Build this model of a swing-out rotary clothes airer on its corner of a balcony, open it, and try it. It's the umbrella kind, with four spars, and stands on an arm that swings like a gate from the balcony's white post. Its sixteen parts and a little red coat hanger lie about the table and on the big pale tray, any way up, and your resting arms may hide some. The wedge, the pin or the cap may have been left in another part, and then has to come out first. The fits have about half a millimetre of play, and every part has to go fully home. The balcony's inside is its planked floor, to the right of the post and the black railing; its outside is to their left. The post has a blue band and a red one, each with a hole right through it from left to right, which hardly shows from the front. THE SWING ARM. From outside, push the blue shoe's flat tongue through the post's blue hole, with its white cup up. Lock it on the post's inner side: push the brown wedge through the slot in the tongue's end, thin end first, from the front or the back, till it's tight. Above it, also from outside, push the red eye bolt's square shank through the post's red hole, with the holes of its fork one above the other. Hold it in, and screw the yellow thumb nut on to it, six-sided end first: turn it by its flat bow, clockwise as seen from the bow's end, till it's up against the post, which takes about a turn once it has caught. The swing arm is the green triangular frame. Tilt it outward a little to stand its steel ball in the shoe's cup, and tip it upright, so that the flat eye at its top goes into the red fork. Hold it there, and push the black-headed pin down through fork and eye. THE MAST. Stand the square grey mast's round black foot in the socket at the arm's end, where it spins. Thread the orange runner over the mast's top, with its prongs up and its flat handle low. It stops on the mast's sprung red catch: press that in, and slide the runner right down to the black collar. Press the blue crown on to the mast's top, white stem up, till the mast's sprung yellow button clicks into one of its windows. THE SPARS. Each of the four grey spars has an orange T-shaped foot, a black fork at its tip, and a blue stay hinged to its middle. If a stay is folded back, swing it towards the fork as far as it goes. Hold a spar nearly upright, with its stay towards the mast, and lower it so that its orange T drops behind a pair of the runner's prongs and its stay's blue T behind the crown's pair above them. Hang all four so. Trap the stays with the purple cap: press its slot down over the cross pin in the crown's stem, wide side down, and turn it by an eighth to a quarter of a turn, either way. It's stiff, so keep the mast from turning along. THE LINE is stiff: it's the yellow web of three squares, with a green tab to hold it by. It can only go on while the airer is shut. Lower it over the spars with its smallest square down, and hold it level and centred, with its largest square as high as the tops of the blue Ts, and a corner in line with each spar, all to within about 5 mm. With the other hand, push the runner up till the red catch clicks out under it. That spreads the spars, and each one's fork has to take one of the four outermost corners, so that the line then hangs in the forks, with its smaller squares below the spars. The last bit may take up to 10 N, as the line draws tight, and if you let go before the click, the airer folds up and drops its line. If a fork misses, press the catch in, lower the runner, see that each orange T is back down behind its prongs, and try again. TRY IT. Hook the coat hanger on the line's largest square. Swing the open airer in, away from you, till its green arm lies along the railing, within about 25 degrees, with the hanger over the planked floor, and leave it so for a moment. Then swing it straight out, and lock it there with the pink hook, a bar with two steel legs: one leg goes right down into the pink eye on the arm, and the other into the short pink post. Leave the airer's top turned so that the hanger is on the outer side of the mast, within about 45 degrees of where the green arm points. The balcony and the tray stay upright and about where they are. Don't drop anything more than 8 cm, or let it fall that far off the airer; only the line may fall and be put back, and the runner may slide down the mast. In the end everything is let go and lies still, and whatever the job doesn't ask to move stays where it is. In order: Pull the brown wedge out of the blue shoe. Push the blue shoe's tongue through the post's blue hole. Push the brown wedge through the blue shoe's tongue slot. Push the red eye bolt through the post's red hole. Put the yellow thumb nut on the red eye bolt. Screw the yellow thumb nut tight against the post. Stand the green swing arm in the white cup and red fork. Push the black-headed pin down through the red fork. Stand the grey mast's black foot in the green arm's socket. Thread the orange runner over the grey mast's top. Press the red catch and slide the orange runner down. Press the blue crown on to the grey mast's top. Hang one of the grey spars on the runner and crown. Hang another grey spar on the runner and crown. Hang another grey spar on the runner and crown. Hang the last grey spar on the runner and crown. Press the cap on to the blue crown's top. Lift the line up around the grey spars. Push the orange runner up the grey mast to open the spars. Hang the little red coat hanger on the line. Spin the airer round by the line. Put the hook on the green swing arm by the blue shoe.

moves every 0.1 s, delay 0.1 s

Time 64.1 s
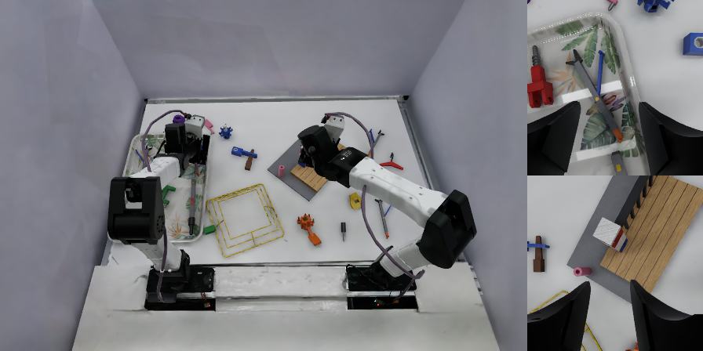C560 R538698386504560580597516483042 L442724407511563577597509478063

R467499520505505498500 L509490509505504499500
R465501519506505498500 L508490509505504499500
R465500518506505498500 L508490509505504499500
R463503517507505499500 L507491508504503499500
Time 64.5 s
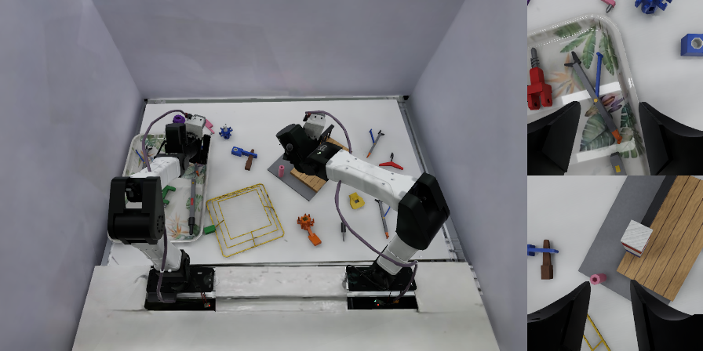C560 R528702391507560580598512482042 L442724407512562577597509477063

R463504516508504499500 L505493507503502499500
R465504515508504499500 L502496504
R463505514508504500500 L500499502
R461505515509504501500
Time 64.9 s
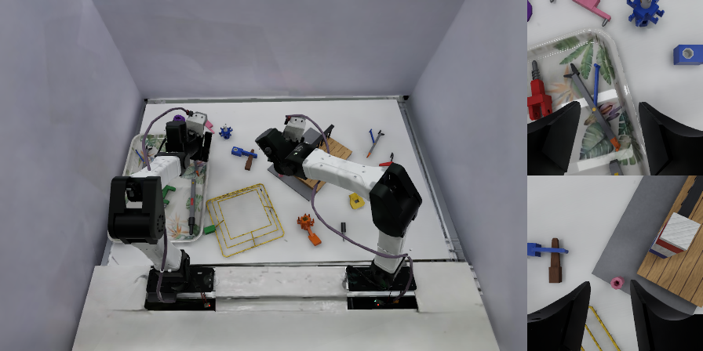C560 R517709394510558581598509482042 L444722410515559579596509475063

R463505513509504501500
R463508511509504501500
R463510509509504501500
R465509508509504501500
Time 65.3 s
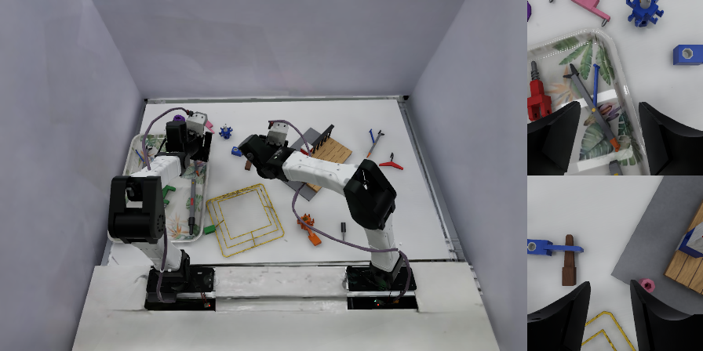C560 R506717396511556582598507482042 L444722410515560579596509475063

R465511506509504501500
R466512504509504501500
R468511504509504501500
R476504504509504501500
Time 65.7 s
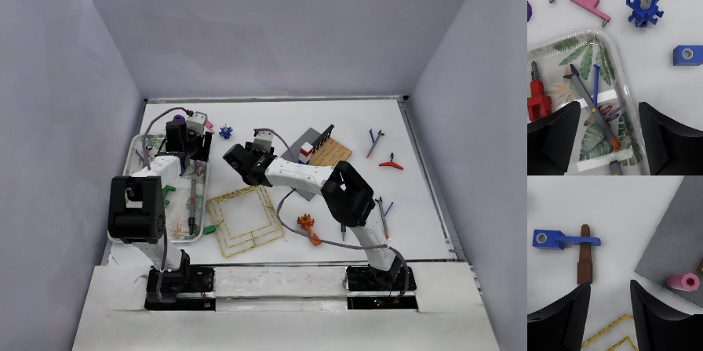C560 R496725396512554583598506483042 L444722410515559579596509475063

R482502503508503501500
R485499503508503501500
R485497503508503502500
R484498502508503502500
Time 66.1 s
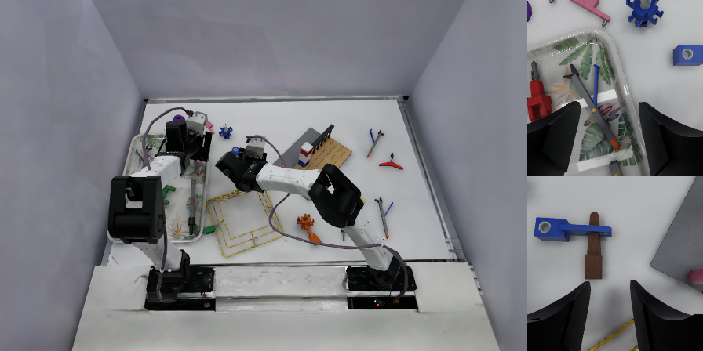C560 R491731396513552584598504483042 L444722410515559579596509475063

R486498501507503501500
R487496502507503501500
R489495503507503502500
R490495502506503501500
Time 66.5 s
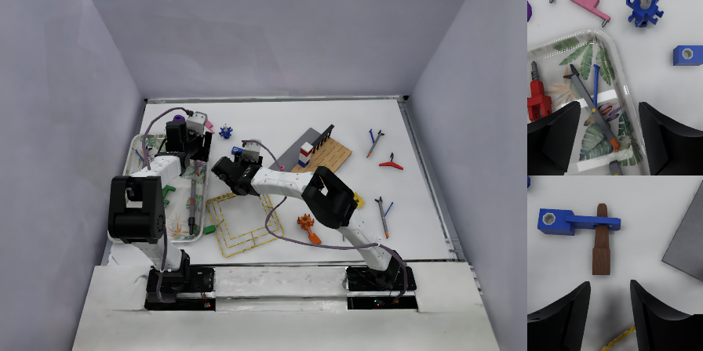C560 R488735395513551585598504483042 L444722410515559579596509475063

R490495502506503501500
R490495502506503501500
R493493501506503501500
R495491501505503501500
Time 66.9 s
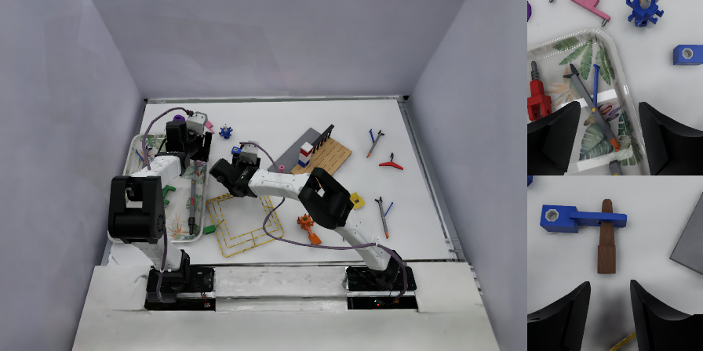C560 R487737395513550586598505483042 L444722410515560579596509475062

R496489502505503501500
R496488503505502501500
R496489502505502500500
R497489502505502500500
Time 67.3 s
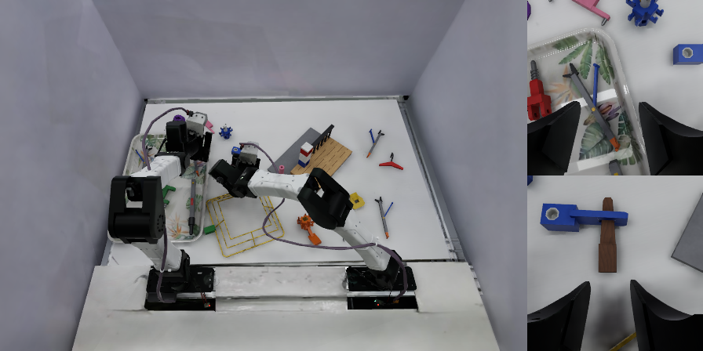C560 R486737395513550586598505482042 L444722410515560579596509475062

R497490502505502500500
R498494501503502500500
R500497501
hold
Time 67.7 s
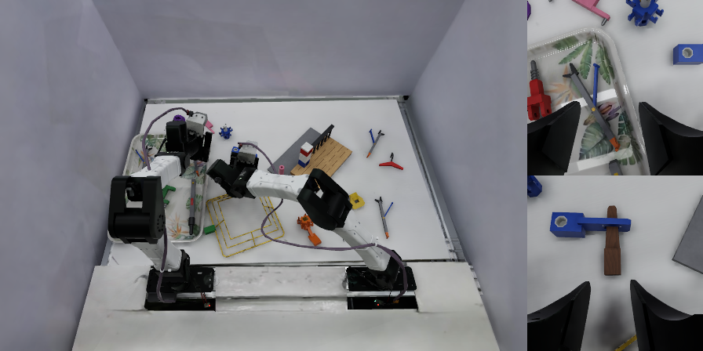C560 R485734396514546588598507481042 L444722410515560579596509475062

R503502499
R503503499
R502503499
R502503499
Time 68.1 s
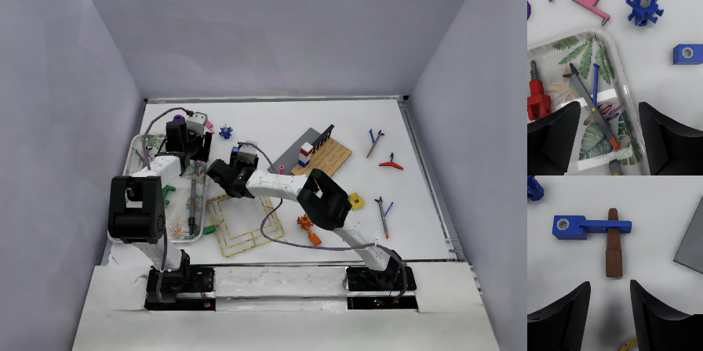C560 R485734396515545588598507480042 L444722410515560579596509475062

R501502499
hold
hold
hold
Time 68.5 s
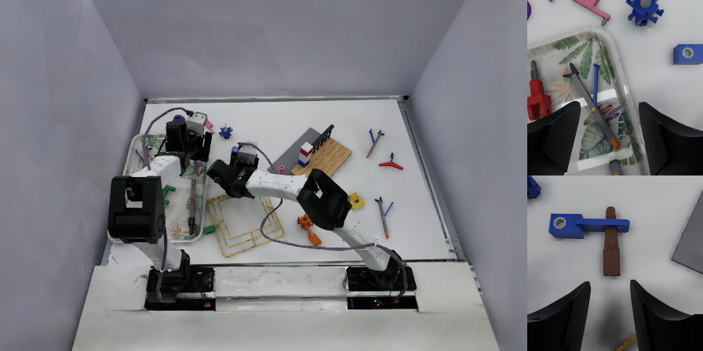C560 R486734395515546588598506480042 L444722410515560579596509475062

hold
R501506509
R503510516
R504513521499500499500
R502511523
R500504519
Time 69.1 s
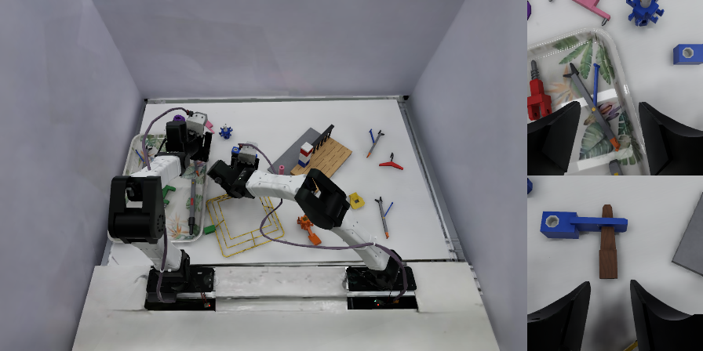C560 R487738397517546587598503479042 L444722410515560579596509475062

R498501515
R496500512500498503500
R495502512500497503500
R495504512500497502500
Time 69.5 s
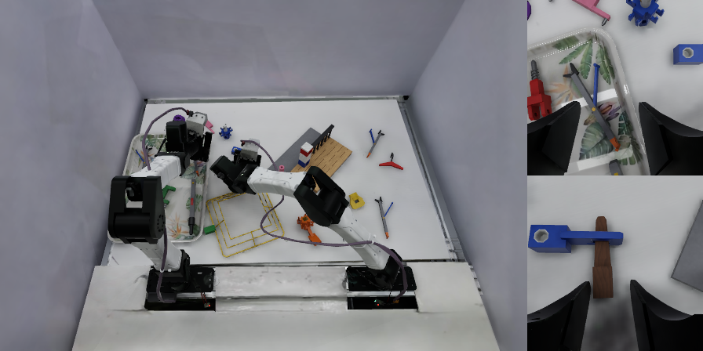C560 R488739401518546587598503478042 L444722410515560579596509475062

R496505512500497502500
R497505513
R497504512
R497501510500498503500
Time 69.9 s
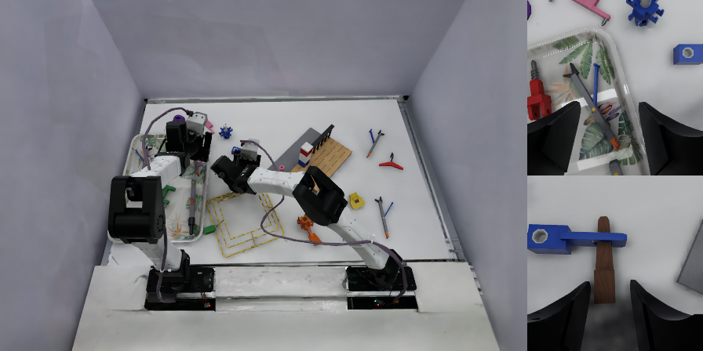C560 R488741403518546587598502479042 L444722410515560579596509475062

R496501507
R496501506
R496501505
R496501505
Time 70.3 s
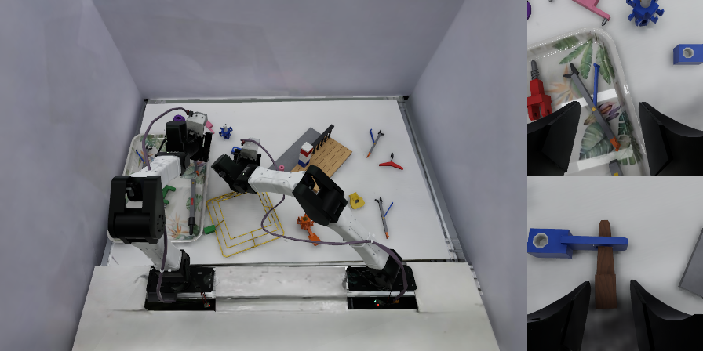C560 R488741404517546587598503479042 L444722410515560579596509475062

R497501505
R497501505
R498501503
R499501501
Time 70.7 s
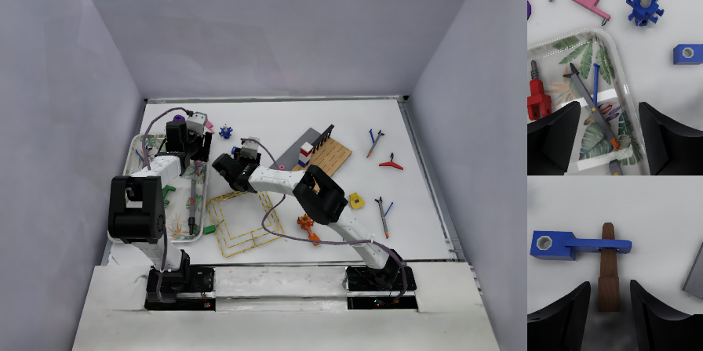C560 R488741405516546587598504480042 L444722410515560579596509475062

hold
hold
hold
hold
R500501499500500499460
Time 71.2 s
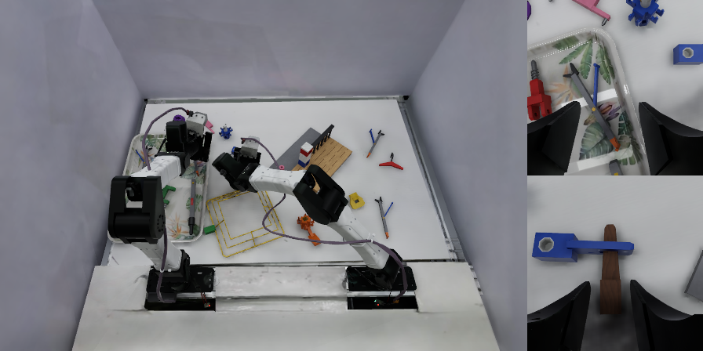C560 R487741405515546587598505481042 L444722410515560579596509475062

R500501499500501499460
R501501499500501499471
R501501500500501499481
R503501500500501499481
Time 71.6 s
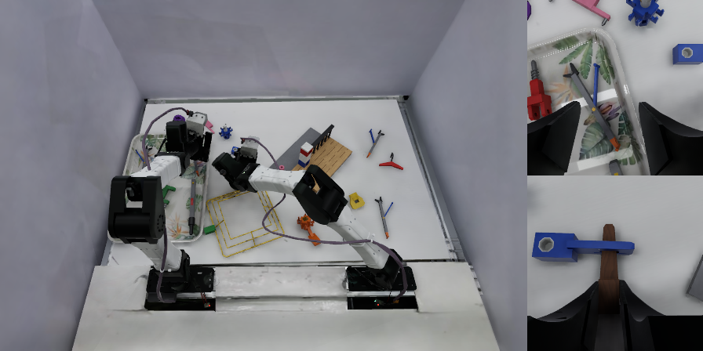C560 R487741405515546587598505481020 L444722410515560579596509475062

R503501499500501499481
R503500499
R502501499
R503501500
R503500500
R503500500
R502500499
R502501499
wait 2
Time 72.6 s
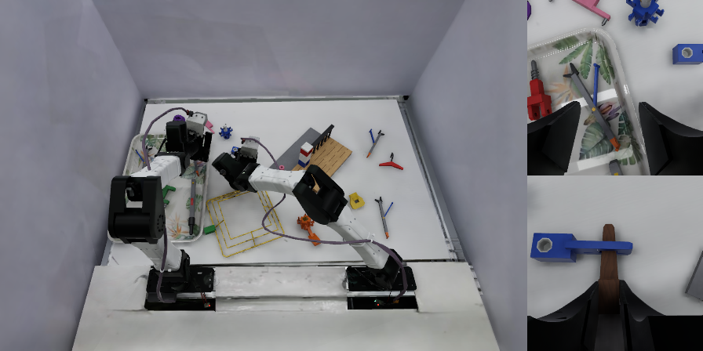C560 R487741405515546587598505480020 L444722410515560579596509475062

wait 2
R498500496
R496499492500499501490
R496499487
R494500482
R493500478
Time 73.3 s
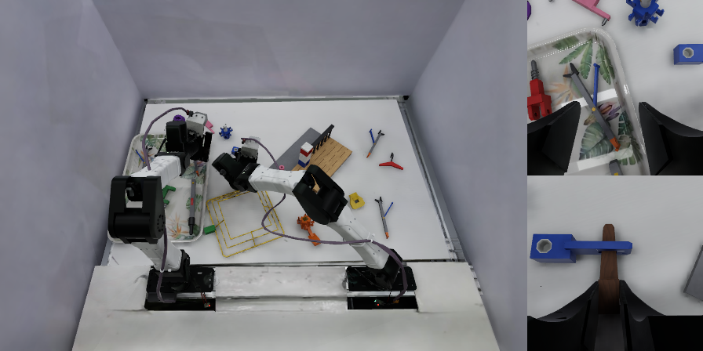C560 R488741405516546587598505479020 L444722410515560579596509475062

R493500476
R493500476
R494500479497497500490
R493500479497497500490
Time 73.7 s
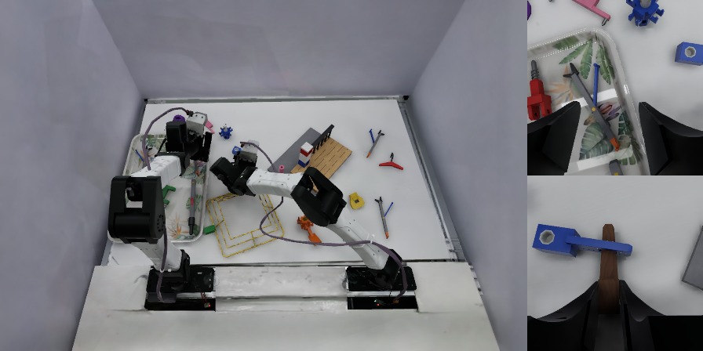C560 R487741403518543588597505477020 L444722410515560579596509475062

R492500477496496500490
R491500475496496500490
R491500475496495501490
R491500478495495501490
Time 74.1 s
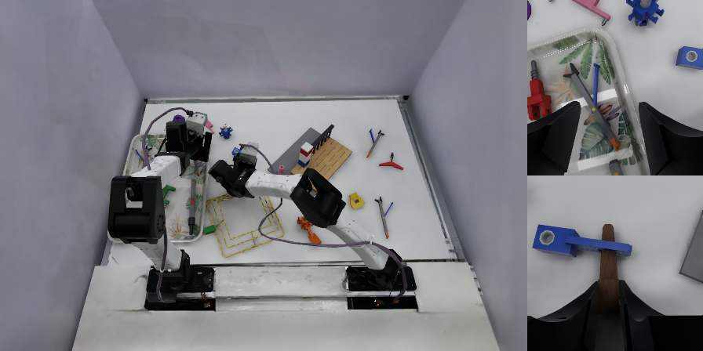C560 R487741401520542589597505476020 L444722410515560579596509475062

R492500481495495501490
R492500483495495501490
R492500484495495501490
R492500484495495501490
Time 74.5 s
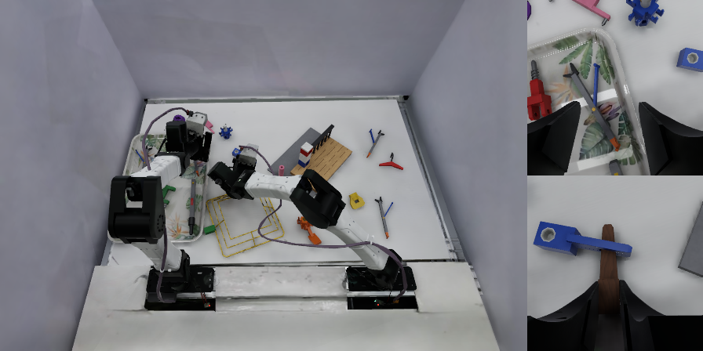C560 R487741400520542589597506476020 L444722410515560579596509475062

R492500484495495501490
R493500485496495501490
R494500489497496501490
R497500496498498501490
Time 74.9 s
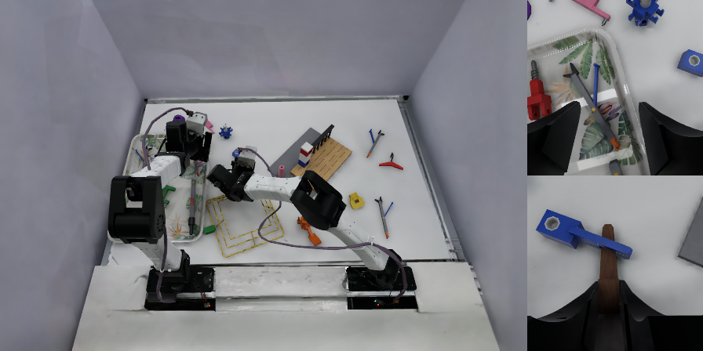C560 R486741396517545588598504479020 L444722410515560579596509475062

R499500502
R500500503
R500499503
R500499503
R500499503
R500499503
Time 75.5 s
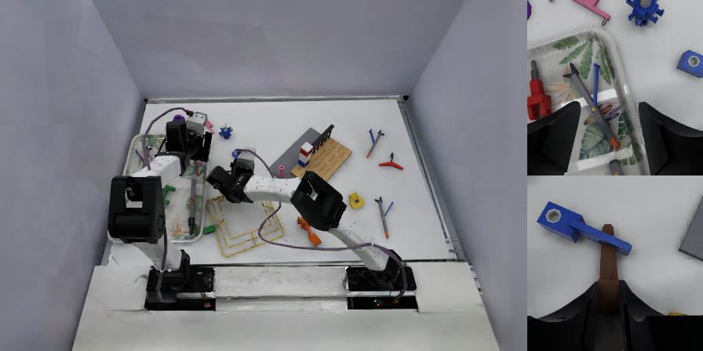C560 R485741395516546587598504480020 L444722410515560579596509475062

R500499503
R500499503
R499499502
R499499501
R499499501 L512503506495503501500
R499499501 L523505512491505502500
R499499501 L535511516485508503500
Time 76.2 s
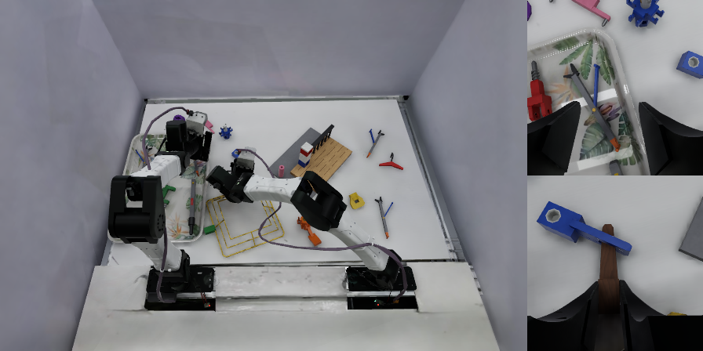C560 R485741395516546587598504480020 L445721411515560578596509475062

R498499501 L543522511480509504500
R498499501 L532526500480507504500
R498499501 L529529496478507505500
R498499501 L529529495477507505500
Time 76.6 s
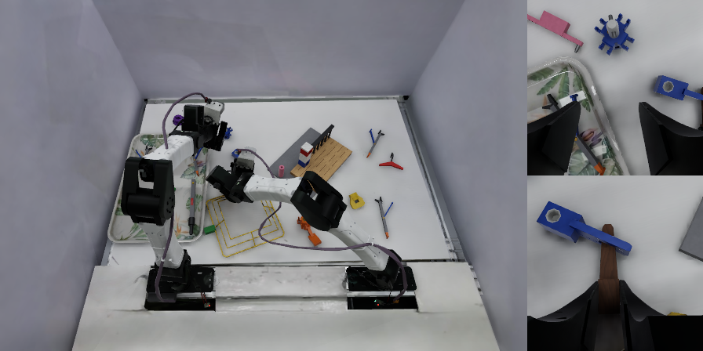C560 R485741395516546587598504480020 L457723419520569569593508465062

L525523497481506504500
L527525494482507504500
L523526488482506504500
L520522491484505504500
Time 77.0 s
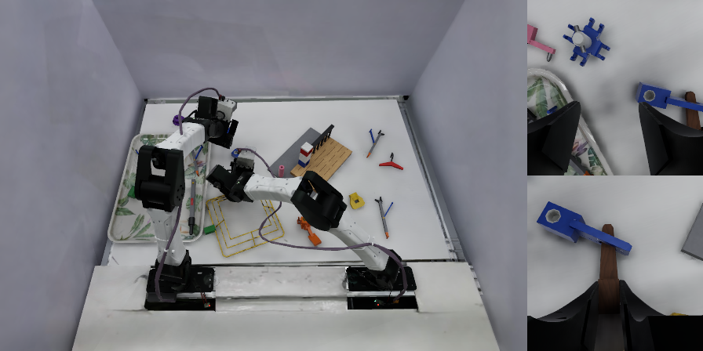C560 R485741395515547587598504481020 L464727422522579558591505459062

L517523489487504503500
L513524484490502503500
L509522484492501502500
L506518487494501502500
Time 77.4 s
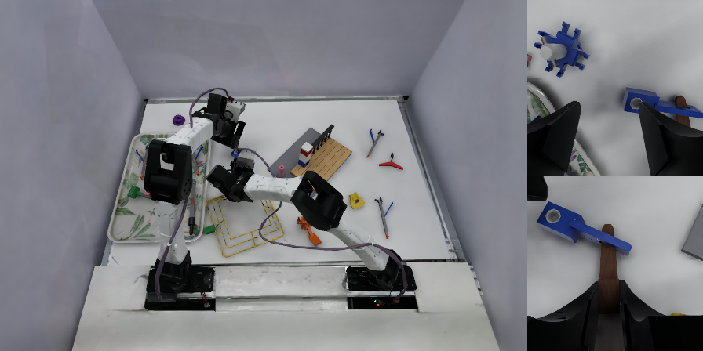C560 R485741395515547587598504481020 L469732422522584550589503455062

L505519488494500501500
L505521488494500501500
L506522489495500501500
L505522489495500501500
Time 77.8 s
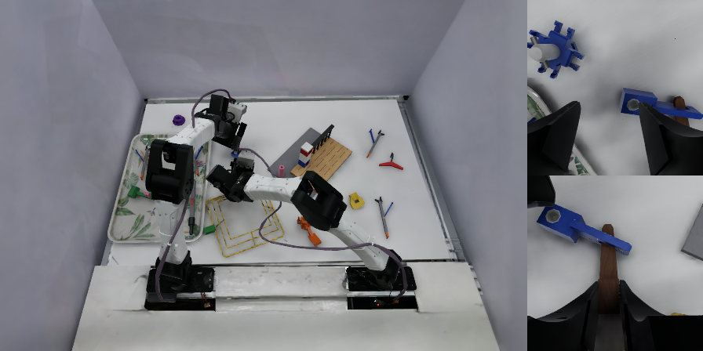C560 R485741395515547587598504481020 L470733421522584549589503455062

L505523490496500501500
L503520491496499500500
L503517492496499500500
L503514492497499500500
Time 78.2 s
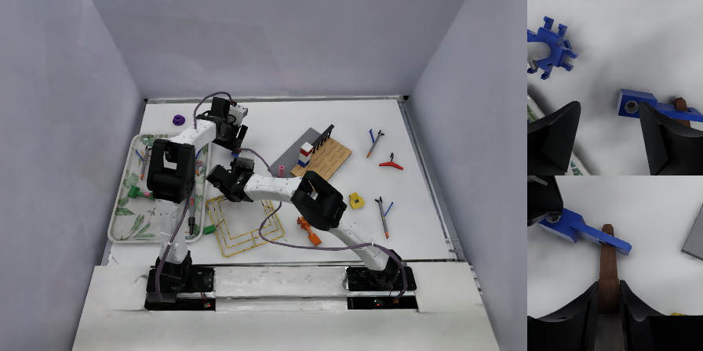C560 R485741395515547587598504481020 L470736421521585548589503455062

L503513492497500500500
L503512492497500500500
L503512492497500500500
L503511493497500500500
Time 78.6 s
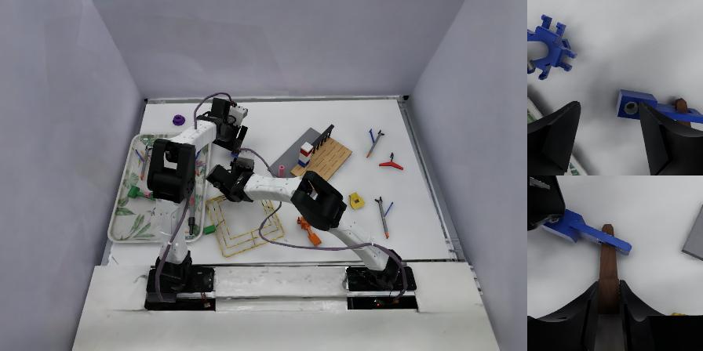C560 R485741395515547587598505481020 L470737420521585548589503455062

L503508495
L502506497
L501506496
L501505496
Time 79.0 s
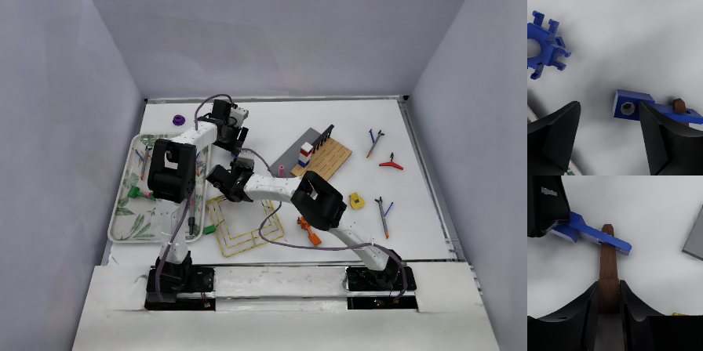C560 R484741395515547587598505481020 L471738420522585547589502455062

L500505496
L500505496
L500505496
L500505496
L500505496
L500505496
L500505496
L500504496
R500500499 L497506494497500502500
R500499499 L495508493496500503500
R499499496 L495508493496500503500
R499499493 L495507493496500503500
R498499489 L495508493496500503500
R497499485 L495508493496500503500
R496499482 L495508493496500503500
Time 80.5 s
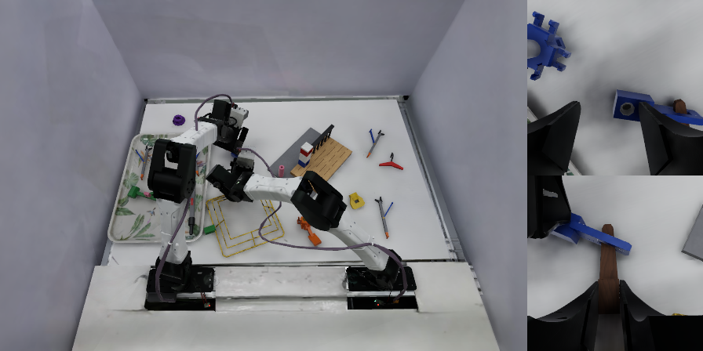C560 R484741395515547587598505480020 L471738420522585548589502455062

R496499479 L495508493496500503500
R496499477 L495508493496500503500
R495498475 L495508493496500503500
R494498474499497498490 L494507493497500503500
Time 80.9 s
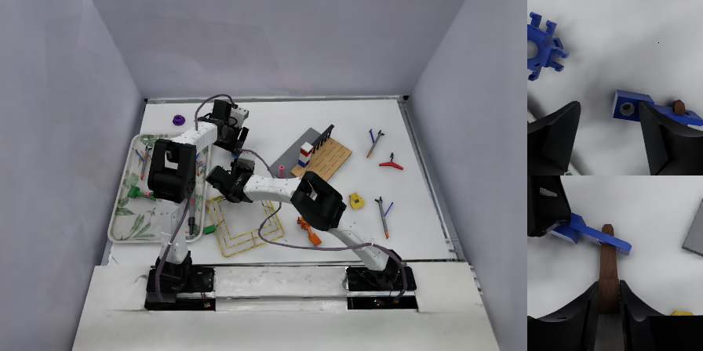C560 R484741394516546587597508478020 L472738419522585547589502455062

R493498472499497498490 L494507494497499503500
R493498473498496498490 L493507495497499503500
R493499474498496497490 L492507495497499503500
R493498475498496497490 L492507496497499503500
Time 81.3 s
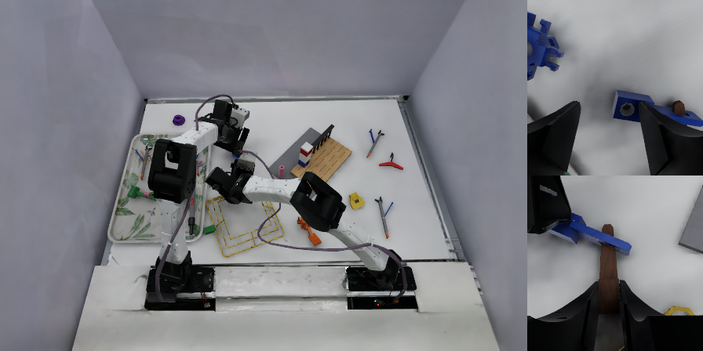C560 R485741394517546587597507477020 L472738419523585547589501454062

R493498475498496497490 L492507496497499503500
R493498475498496497490 L491507496498499503500
R492498476498496498490 L491507496498499503500
R492498478498496498490 L491507497498499504500
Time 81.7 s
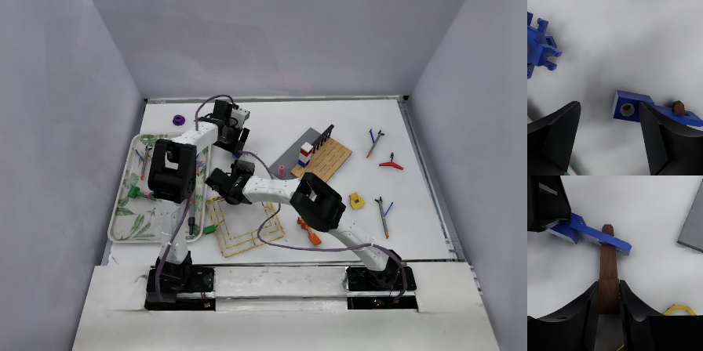C560 R485741393518545587597507477020 L473738418524586546589500454062

R492498480498496499490 L490507498498498504500
R492498480498495499490 L490506499499498504500
R491498481498495499490 L490507499499498504500
R492498482497495499490 L490507500499498504500
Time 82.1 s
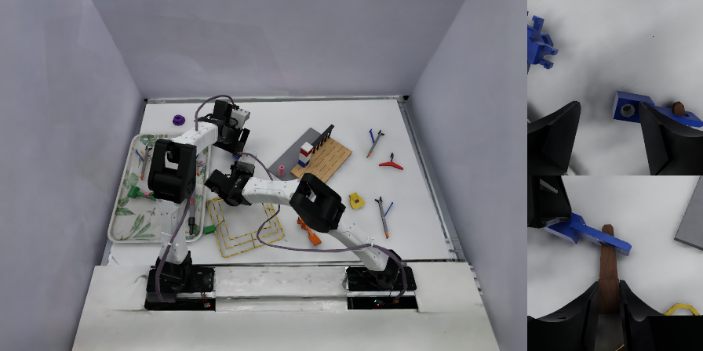C560 R485741392519544588597506476020 L473738418524586545589499454062

R491498484496495500490 L489506501500498504500
R491498484496495500490 L489506501500498504500
R491498484496495500490 L489506502500498504500
R491498484496495500490 L489506502500498504500
R491498484496495501490 L489506502500498504500
R491498484496495500490 L489506502500498504500
R491498484496495500490 L489506502500498504500
R491498484496495501490 L489506502500498504500
R491498484496495501490 L489506502500498504500
R491498484496495500490 L489506502500498504500
R497499497498498501490 L494502503501499502500
R502500510500500501490 L499498504501500500500
R502500511 L499498505
R503500511 L499498507
R503500512 L499498508
